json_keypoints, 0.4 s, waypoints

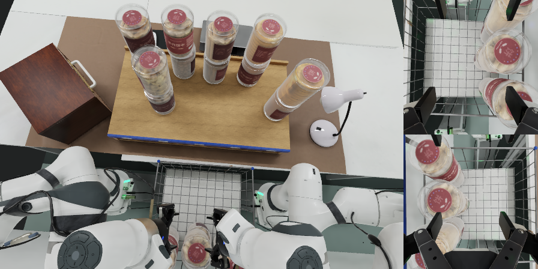R -130 -59 288, -5 43 -90, 100 -1 -6, 87. L -124 44 303, -4 -36 -93, -100 -3 6, 87. Camera 2 -1 970, 27 -2 -96, 8 -100 4
{"right": {"points": [-123.4, -110.5, 396.4, -183.2, -59.0, 291.3, -76.1, -59.9, 284.6]}, "left": {"points": [-119.3, 87.9, 414.6, -177.8, 42.7, 305.8, -70.7, 45.9, 299.9]}}

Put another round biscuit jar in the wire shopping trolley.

{"right": {"points": [23.8, -82.4, 473.8, -30.1, -21.0, 370.8, 77.7, -21.4, 370.4]}, "left": {"points": [24.9, 148.1, 488.1, -28.6, 111.0, 373.8, 79.1, 111.5, 374.0]}}
